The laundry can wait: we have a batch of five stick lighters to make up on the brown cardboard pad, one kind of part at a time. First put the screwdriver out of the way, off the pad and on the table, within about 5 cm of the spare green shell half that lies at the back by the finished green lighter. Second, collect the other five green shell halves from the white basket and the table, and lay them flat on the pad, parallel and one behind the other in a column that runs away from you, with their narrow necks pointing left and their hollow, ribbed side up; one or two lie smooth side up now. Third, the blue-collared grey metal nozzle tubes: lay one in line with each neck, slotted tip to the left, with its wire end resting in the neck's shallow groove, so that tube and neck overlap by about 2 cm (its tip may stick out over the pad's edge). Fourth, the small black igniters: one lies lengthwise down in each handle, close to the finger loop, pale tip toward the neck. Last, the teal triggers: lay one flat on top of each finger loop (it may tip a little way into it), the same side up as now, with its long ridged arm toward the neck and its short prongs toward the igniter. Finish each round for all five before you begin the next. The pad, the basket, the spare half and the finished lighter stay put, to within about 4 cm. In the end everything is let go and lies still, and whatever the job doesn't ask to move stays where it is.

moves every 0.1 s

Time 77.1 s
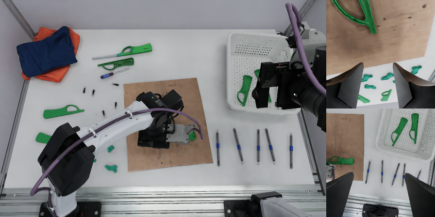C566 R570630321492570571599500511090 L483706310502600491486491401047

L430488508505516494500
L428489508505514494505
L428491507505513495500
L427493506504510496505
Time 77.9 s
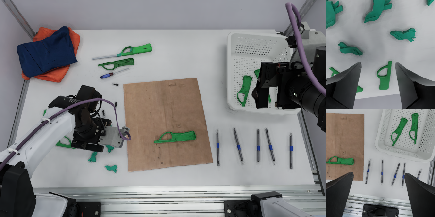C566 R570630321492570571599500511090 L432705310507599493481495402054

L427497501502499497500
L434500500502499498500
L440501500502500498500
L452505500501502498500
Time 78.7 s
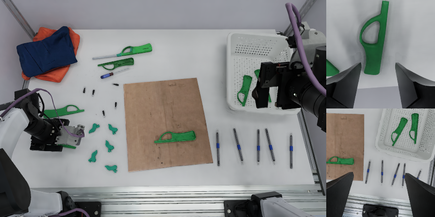C566 R570630321492570571599500511090 L400710309511599496489497401054

L500503506
L501499503
L501498501
L502498499
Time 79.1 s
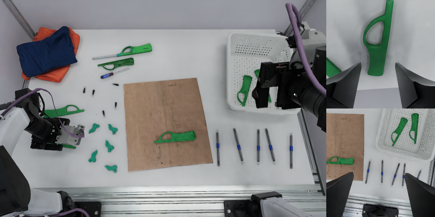C566 R570630321492570571599500511090 L400711311511599497487498401054

L502498499
L501498499
L501498499
L502507499
L503516500
L503520500
L503522499
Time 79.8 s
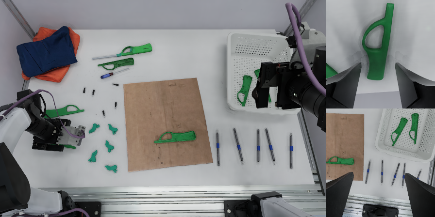C566 R570630321492570571599500511090 L400714311512599496487497401054

L503516501
L502511502
L502508502
L502508500
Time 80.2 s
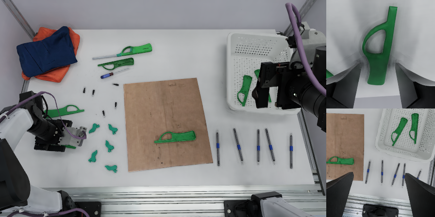C566 R570630321492570571599500511090 L400716311512599497487498401054

L503507499
L503506498
L503505497
L503505497
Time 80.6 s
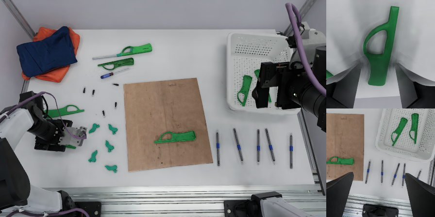C566 R570630321492570571599500511090 L400717312512599497487499401054

L503505497
L502504498
L502503499
L501503499
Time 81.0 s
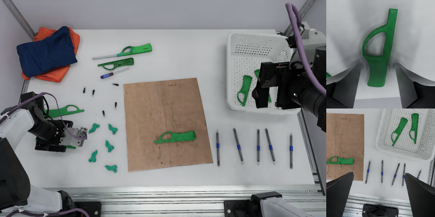C566 R570630321492570571599500511090 L401717311512599497487498401054

R497502500501500502500 L501501499
R494504500503501505500 L501500499
R487508501506501511500 L501500499499501500469
R481509502510501517500 L501500499499501500469
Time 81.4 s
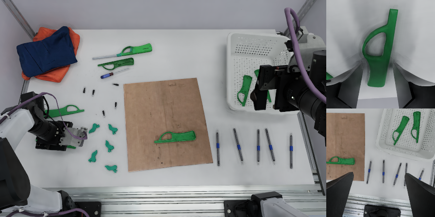C566 R570632321491570571599502510090 L401717311512599497487498401046

R472509504514501524500 L501491498499500500478
R465508507516500528500 L501482498500500500491
R460507510518499532500 L510464500505491498491
R457505512518497534500 L519447502510483495491
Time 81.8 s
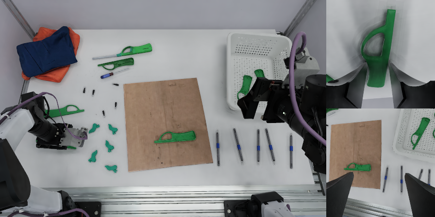C566 R563640319479560577597522509090 L401717310512599495488497401033

R455504513518495534494 L531438509518469489490
R455500513517493534494 L540440512523459484490
R456498512516491533490 L547451510522453475490
R457496510516490532493 L551461509520451468490
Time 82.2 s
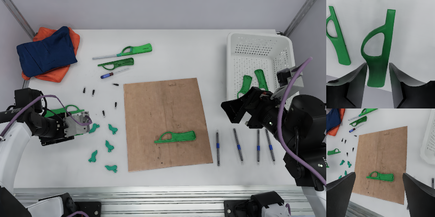C566 R551649320459542581584551516081 L413699313521595524523519404033

R459495508515489530489 L553467509517452460490
R460493505514488529493 L553467513516454456490
R463491504513487527490 L554463518514459452490
R465491503512486525494 L555459521513463449490
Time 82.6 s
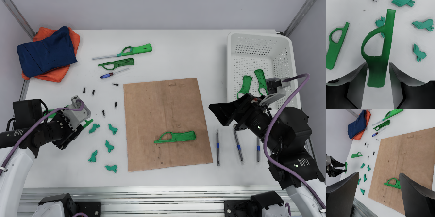C566 R542654321444524579567569527069 L427693313537580548566513426033

R466491502511485523490 L556456522510470446490
R467492501511485521493 L557454522509475445490
R469495499509484519491 L555451522506483446490
R471494497509484518495 L553449521505489447490
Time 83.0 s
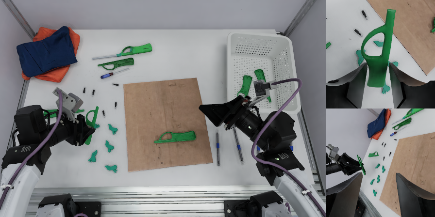C566 R534658323432511572550579535058 L443687316555556562582478447033

R472492496509484517500 L549447520503495451490
R472490494510484516500 L546448518502500455490
R472491493509484515500 L543449516501505460490
R472492492509483514500 L540452514500508463490
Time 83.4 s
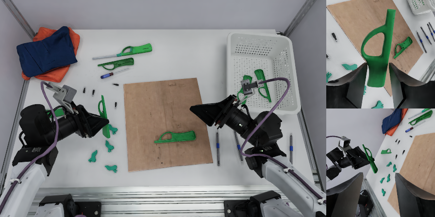C566 R526661323422500563534584542056 L456680320571532562567444452033

R471493491508482514500 L538454512498511466490
R470494490508481513500 L536454510498513468490
R467495489507480513500 L537453508497516471490
R466492489507480512500 L538452506496519473490
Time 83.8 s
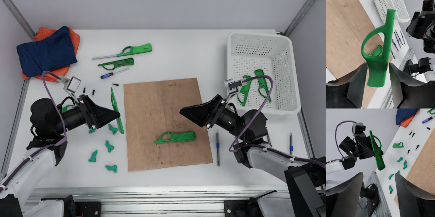C566 R517667323413493550519588545056 L467675322585515550541420455033

R463486491508481511500 L544450505495524476490
R462480493509482509500 L548446506496527477490
R467479494509486507500 L549449506500526482490
R474483495507489505500 L547456502502524487490
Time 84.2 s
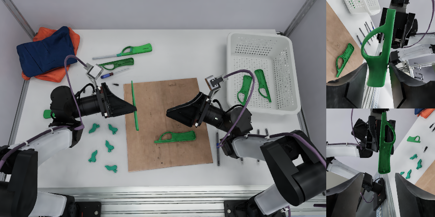C566 R507665321407485534505587550056 L483669324597503525512408462033

R485488496505493503500 L537464499505517491490
R492492498503496502500 L528470501508511494490
R495494498502498502500 L514477503508505495490
R496494499 L506481506508501496490
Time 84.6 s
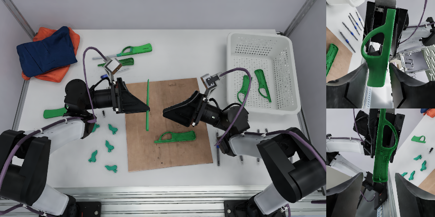C566 R505664321406483531502586552056 L491665323599498511503408462033

R496494499 L502482507508499497490
R496495499 L501482508508498497490
R497496499 L501482508508498497490
R498497500 L501482508509498497490
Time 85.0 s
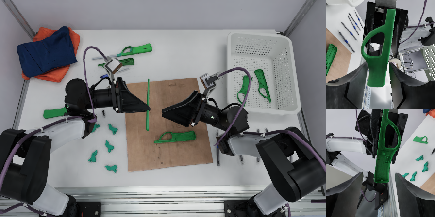C566 R504663320406482530500585552056 L491664323599498511502408461033

R499498500 L501484507508498497490
L500489505506498498490
L500494503503498499490
L500497502
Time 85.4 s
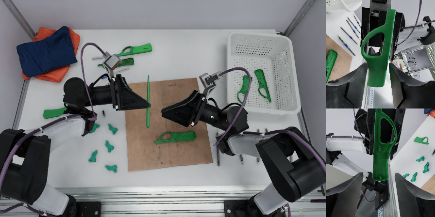C566 R504663320406482529500585553056 L492661324599495511501410456033

L500498501
L500498502
L500498501
L499498501
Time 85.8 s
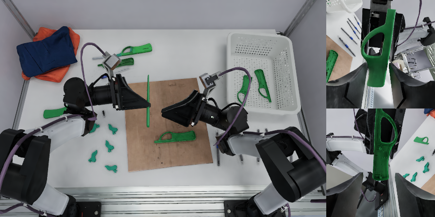C566 R504663320406482529500585553056 L492661324599495512501410456033

hold
hold
hold
hold
hold
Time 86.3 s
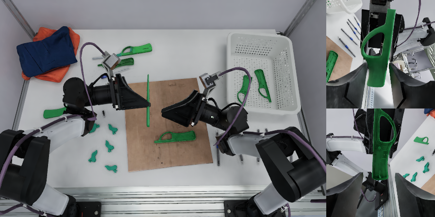C566 R504663320406482529500585553056 L492661324599495512501411455033

hold
hold
hold
R495500501499502501500
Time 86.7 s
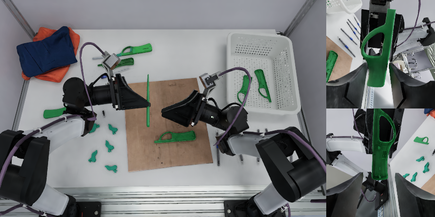C566 R504663320406482529500585553056 L492661324599495512501410456033

R490501501499504503500
R479500502498503504500
R472500504498502505500
R474498506499501504500
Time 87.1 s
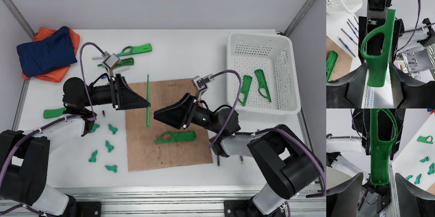C566 R498664319406481529498586551056 L492661324599495512501410456033

R480495507500500503500
R489494506
R494496506
R495499504
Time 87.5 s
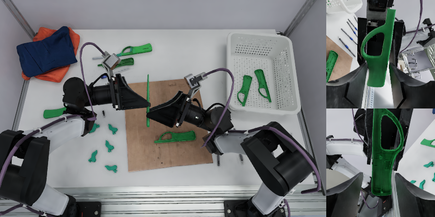C566 R492662319407478528495585552056 L492661324599495512501410456033

R496502504499500500500
R497502504
R498503504
R499503503
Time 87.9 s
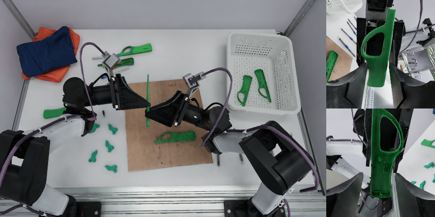C566 R491662320407478528495585552056 L492661324599495512501410456033

R500502502
R500502502
R500501502
R500501502499501500467
R500501502499501500467
R500501501499501500477
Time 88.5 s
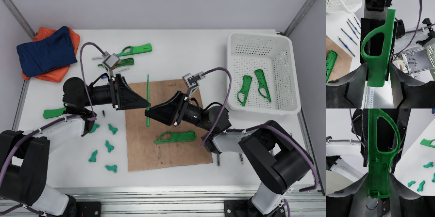C566 R491663320407478528495586551032 L492661324599495512501410456033

R500499500500500500492
R500500500500500500492
R500499500500500500492
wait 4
L500501500500500500522
L500501500500500500522
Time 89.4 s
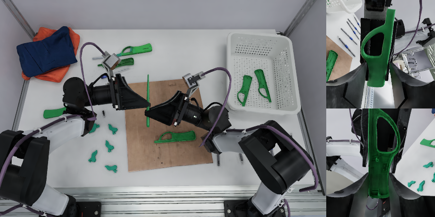C566 R491663320406479528496586551032 L492661324599495512501410456044

L500501500500500500519
L501500500
R501498500
R501498500
R501498500
R509499500501502500490 L491500501500497500500
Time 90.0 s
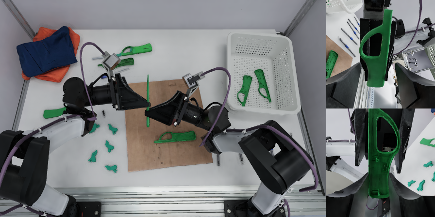C566 R491663320406479528496586550032 L492661324599495512501411455054

R517500499501504500490 L482499501500494500500
R524506496503508494490 L463501500500485501500
R531511493505511489490 L446501499500477501500
R529515491508512483490 L438504499500468504500
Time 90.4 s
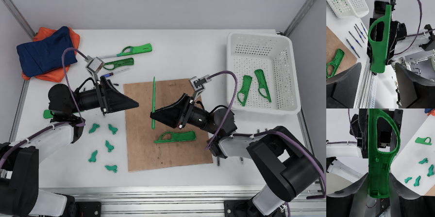C566 R496664319407483533502586552032 L480661324596496527509411456054

R525520492509512478490 L439508501500463507500
R520530493507510475490 L449515501497464510500
R519538494505508472490 L456523503494467512500
R517545493503506470490 L462530504490470513500
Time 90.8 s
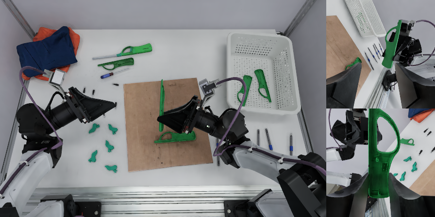C566 R501663316408491539519578560032 L465658323583498555528415455054

R516548492503504469490 L464537505486472514500
R516549489503501468490 L464540503484474516500
R516548488503499468490 L464540501483476518500
R515546485504496467490 L462540499482478521500
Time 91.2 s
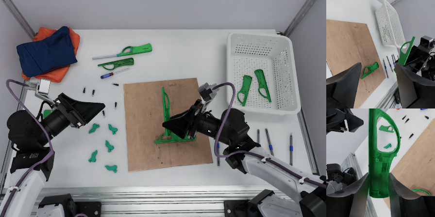C566 R506672315411515543542565563032 L454664323562515577552419474054

R515540485505494467490 L461535499482479524500
R515536485507490466490 L457530498482482528500
R516535485508488465490 L454529496480483531500
R518537483508483463490 L447533493476487537500
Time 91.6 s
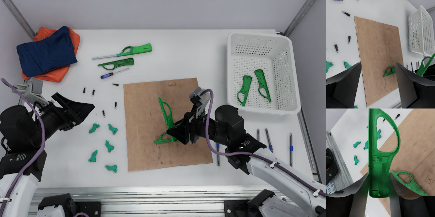C566 R509679312416538539554546570032 L442669324540539583574433496054

R520540480507480461490 L443537490471490541500
R523541478507474459490 L442541488467495543500
R524543476507470458490 L442543484464499544500
R526549474506463456490 L449538481466503539500
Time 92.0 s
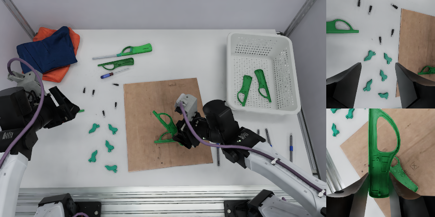C566 R513686309427562529550519585032 L426676324513571570593467515054

R529552471504458455490 L455530481470506534500
R529550472502455458490 L467521483476506526500
R529546473501454462490 L476515486481506519500
R525541477499459470490 L487509489488504512500
